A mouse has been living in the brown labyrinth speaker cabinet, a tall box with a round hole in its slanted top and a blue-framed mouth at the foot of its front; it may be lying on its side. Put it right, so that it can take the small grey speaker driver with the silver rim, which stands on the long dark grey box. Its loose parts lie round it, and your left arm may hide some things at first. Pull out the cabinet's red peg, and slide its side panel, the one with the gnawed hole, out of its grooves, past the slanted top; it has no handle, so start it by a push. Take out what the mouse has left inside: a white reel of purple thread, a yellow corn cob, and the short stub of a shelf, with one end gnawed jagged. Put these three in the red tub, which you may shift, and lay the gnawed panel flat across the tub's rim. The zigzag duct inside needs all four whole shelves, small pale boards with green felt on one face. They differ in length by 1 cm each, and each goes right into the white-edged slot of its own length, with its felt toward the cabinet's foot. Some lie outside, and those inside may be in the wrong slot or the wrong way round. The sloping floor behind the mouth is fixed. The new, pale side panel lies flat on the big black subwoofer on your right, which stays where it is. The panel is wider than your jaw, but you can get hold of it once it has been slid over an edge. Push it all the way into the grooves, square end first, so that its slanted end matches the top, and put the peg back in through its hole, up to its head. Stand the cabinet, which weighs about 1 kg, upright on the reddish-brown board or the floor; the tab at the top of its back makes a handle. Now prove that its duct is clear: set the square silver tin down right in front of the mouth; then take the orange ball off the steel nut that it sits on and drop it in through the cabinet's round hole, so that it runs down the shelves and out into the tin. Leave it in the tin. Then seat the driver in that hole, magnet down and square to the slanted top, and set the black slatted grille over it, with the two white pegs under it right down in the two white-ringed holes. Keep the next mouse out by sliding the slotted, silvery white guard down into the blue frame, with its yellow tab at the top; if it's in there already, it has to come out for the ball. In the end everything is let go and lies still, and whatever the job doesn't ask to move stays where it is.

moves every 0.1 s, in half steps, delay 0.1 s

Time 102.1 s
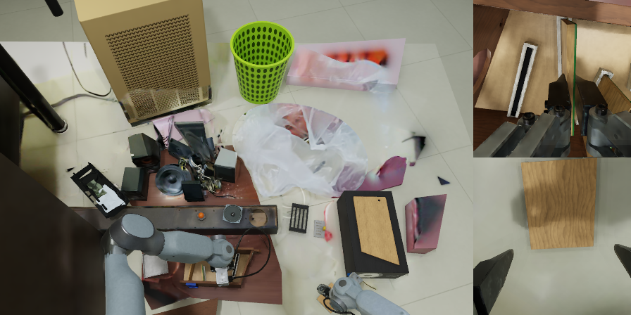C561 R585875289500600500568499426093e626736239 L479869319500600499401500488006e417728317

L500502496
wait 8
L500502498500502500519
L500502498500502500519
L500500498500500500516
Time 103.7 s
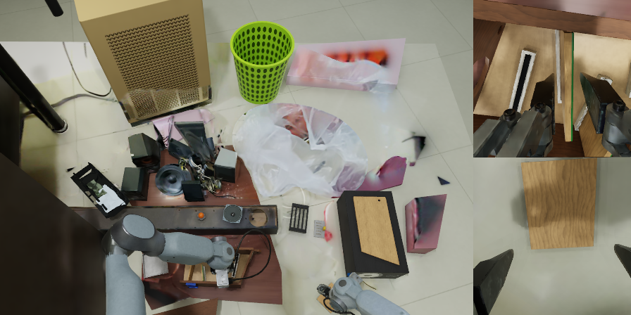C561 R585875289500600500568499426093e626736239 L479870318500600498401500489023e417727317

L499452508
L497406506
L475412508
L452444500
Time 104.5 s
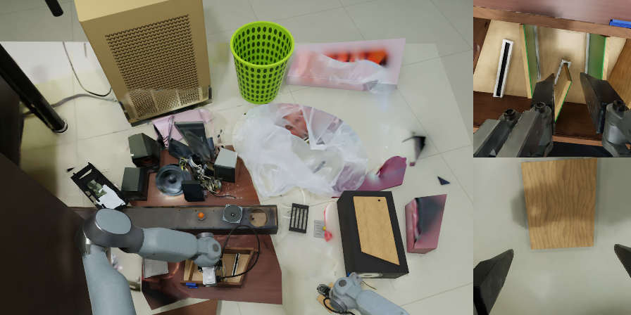C561 R585875289500600500568499426093e626736239 L468854317500600499401500489023e405714316

L462514501
L470512501
L476510502
L480508502
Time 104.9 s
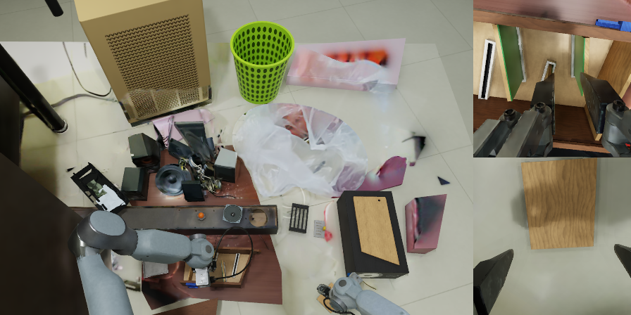C561 R585875289500600500568499426093e626736239 L462856317500600499401500489023e402713314

L482506504
L482506504
L482506504
L482506504502498500500
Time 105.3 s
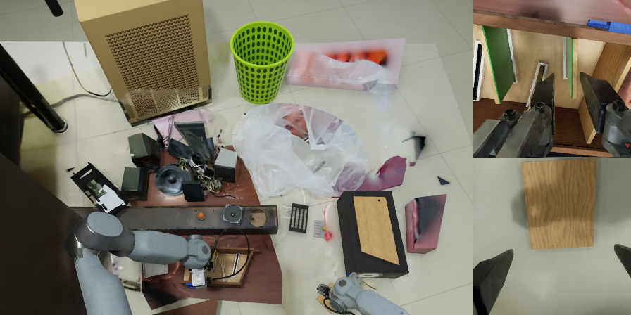C561 R585875289500600500568499426093e626736239 L459857316500600499401500489023e400713313

L488504503
L494502503e502494502
Le504494504
L500500504
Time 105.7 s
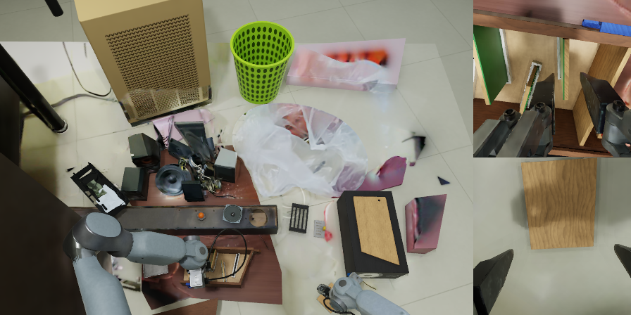C561 R585875289500600500568499426093e626736239 L458858316500600499401500488023e400713313

L502498504
L500498504
L500500504
L500500504
L500500504
L500500504
L500500504
L500500504
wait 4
L500522502
L500544502
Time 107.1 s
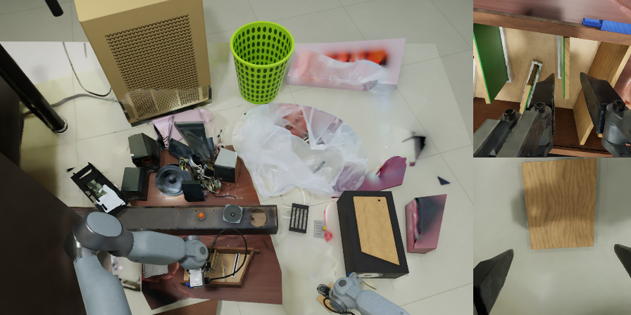C561 R585875289500600500568499426093e626736239 L458859317500600500401500488023e401714314

L496556498
L494558499
L496536500500500500477
L496514498500500500477
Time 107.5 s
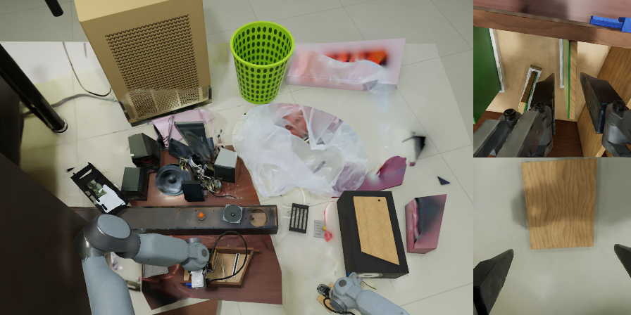C561 R585875289500600500568499426093e626736239 L458869317500600500401500488015e404719314

L500502500500500500485e506496503
L500500498500500500495e506496503
L500500498500500500495
L500500498500500500495
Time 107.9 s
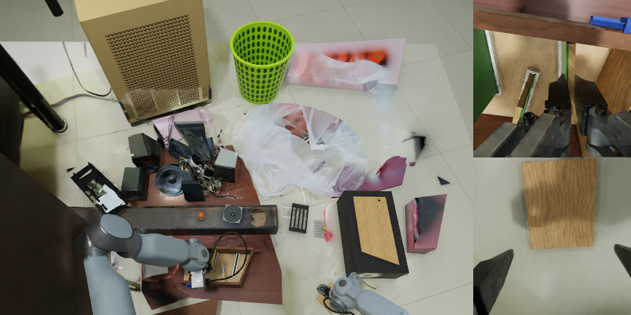C561 R585875289500600500568499426093e626736239 L458869317500600500401500488006e404719314

L500464502498500502495
L500426504496500504495
L503404514493500507495
L510404517489500509495
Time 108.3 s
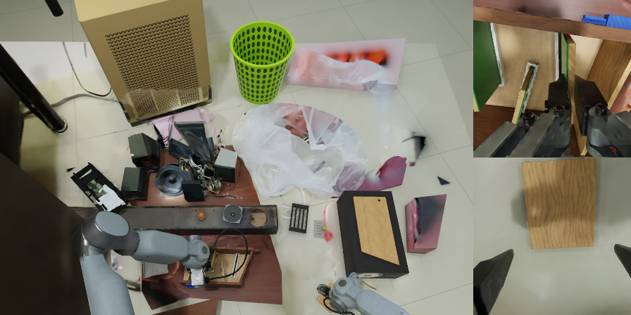C561 R585875289500600500568499426093e626736239 L457858318496600497401496488006e404712315

L512404523489500509495e521426514
L512404525491502509495e527426514
L504442518499462510495
L503480508507420511495
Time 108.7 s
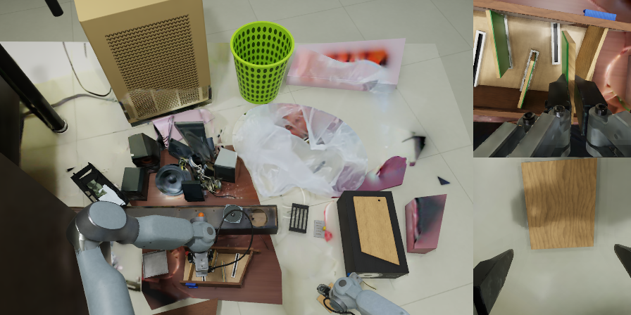C561 R585875289500600500568499426093e626736239 L459841322490599491403488477006e405702316

L500500496509404509495
L502500496509404507495
L504500496509402507495e477522488
L508500495509404507495e481522490
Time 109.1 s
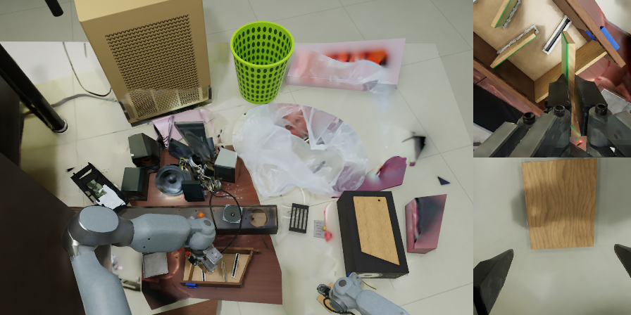C561 R585875289500600500568499426093e626736239 L458841322490599490444486418006e402704315

L502500500511406509495
L502500498509404509495
L487496507514394517495e602400537
L473496514516378521495e583422525
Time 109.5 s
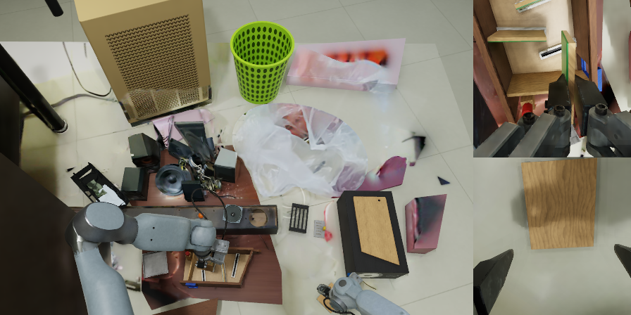C561 R585875289500600500568499426093e626736239 L462842320494599488494488401006e407700317

L469498513516366525495e545454512
L467498511514356525495e525474506
L468496505514348525495e516482503
L468496501512344527495
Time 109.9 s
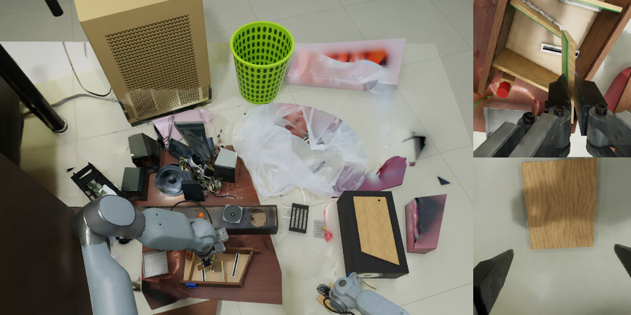C561 R585875289500600500568499426093e626736239 L463842322495599491553495416006e413694319

L467496495510344527495
L471496489508344523495e469524491
L474526482503382514495
L480558482498428504495
